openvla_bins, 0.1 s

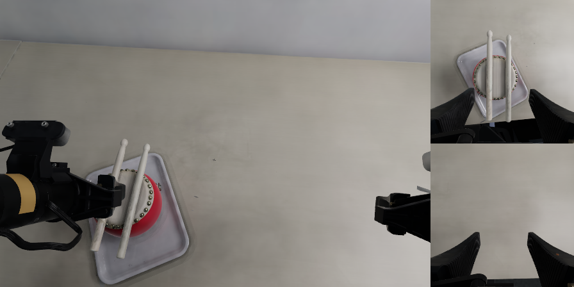R 298 97 407, 4 0 100, 100 8 -4, 68. L -191 73 411, 17 10 98, 98 3 -17, 80. Camera 619, 0 -48 -88

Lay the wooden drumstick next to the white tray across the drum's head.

done
